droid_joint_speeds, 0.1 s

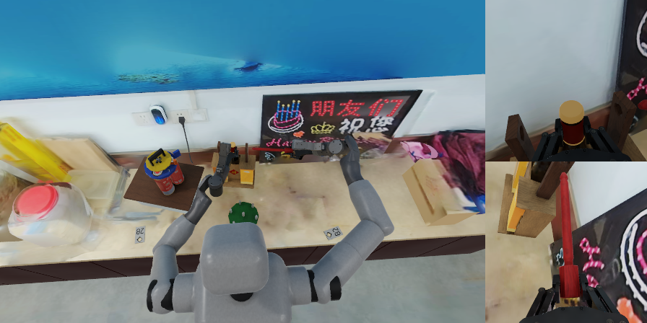R joints 81 55 -79 -60 32 -10 59, 607 -256 276, 44 66 -61, 86 -11 50, 24. L joints -39 16 43 -91 -45 31 28, 645 18 266, 93 -31 -21, -31 -95 -1, 26. Camera -85 -13 1249, 55 -1 -83, -5 -100 -2

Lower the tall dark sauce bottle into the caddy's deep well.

[0.00, 0.00, 0.00, 0.00, 0.00, 0.00, 0.00, 1.00, 0.08, 0.02, 0.05, 0.06, 0.07, -0.16, -0.05, 1.00]
